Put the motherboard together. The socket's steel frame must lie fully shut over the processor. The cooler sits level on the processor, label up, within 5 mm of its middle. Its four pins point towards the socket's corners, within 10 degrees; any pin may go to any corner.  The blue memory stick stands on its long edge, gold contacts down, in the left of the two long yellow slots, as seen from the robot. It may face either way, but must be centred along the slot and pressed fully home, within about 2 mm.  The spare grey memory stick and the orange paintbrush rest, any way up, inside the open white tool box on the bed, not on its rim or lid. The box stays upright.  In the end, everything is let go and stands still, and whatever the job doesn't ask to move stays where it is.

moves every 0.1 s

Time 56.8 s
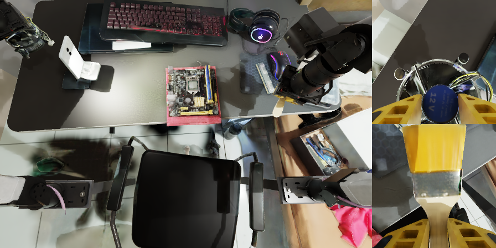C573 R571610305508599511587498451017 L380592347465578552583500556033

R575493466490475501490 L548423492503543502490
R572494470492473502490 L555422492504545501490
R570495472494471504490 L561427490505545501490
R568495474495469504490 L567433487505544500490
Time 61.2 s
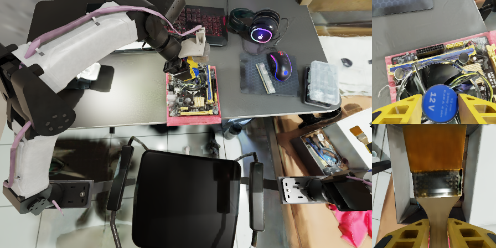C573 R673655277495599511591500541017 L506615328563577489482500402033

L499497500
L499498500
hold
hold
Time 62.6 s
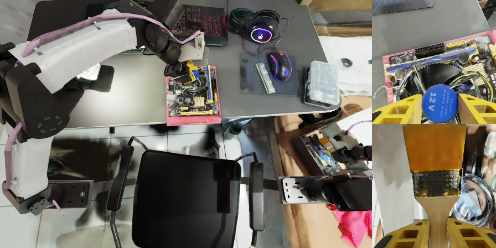C573 R666691272489599508592507539017 L506618328564576490483502401033

R514552503502501493490 L502512501
R517537504502501492490 L501514500499499501490
R515527503502501493490 L501516500
R510519501502501495490 L501517499
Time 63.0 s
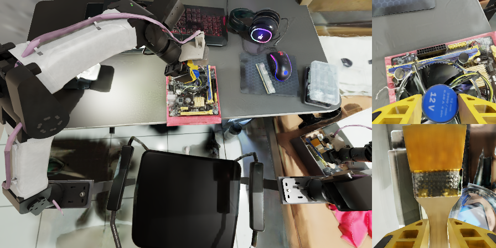C573 R669704273493599510592503539017 L507618328565576491484502401033

R506515500501501496490 L500518499498500503490
R503512499 L500517498498500503490
R502510498 L500516498498500503490
R502506498 L500516499
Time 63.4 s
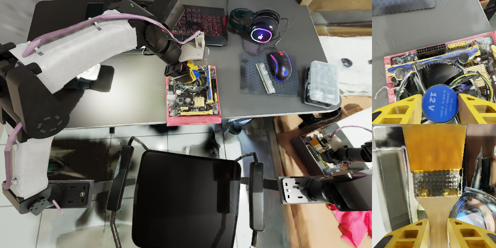C573 R670707274495599511592501539017 L507618328565576491484502401033

R500504498 L500516499
R499502497 L500516499
R499502497 L500516499
R499502497 L500515500
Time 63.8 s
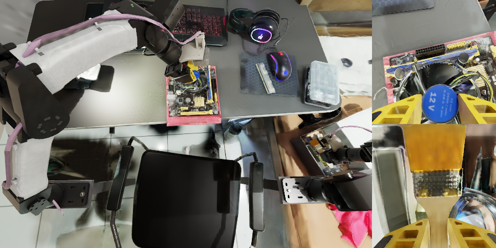C573 R670707274495599511592500539017 L507618328565576491484502401033

R499502497 L500515500
R498502497 L499513501
R497502497 L499507501
R497502497 L499501502
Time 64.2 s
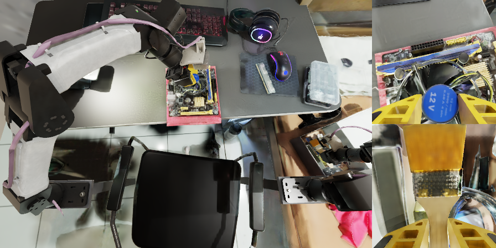C573 R671708274496599511592499539017 L507622327563577489483499401033

R497501498 L499499502
R498501498
R497500498
R498500498
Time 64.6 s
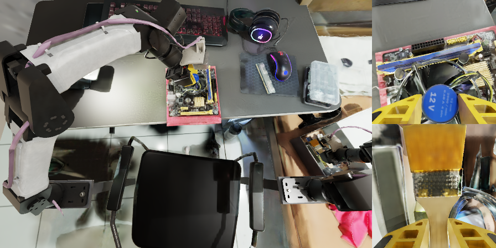C573 R670708274497599511592499539017 L507622328563577489484500401033

R498500498
R498500498
R498500498
R498500499
R498500499
R498500499
R498500499
R498500499
R498500499
R498500499
R498500499
R498500499
R498500499500501501514 L500499500
R498500499500500501514 L500500499
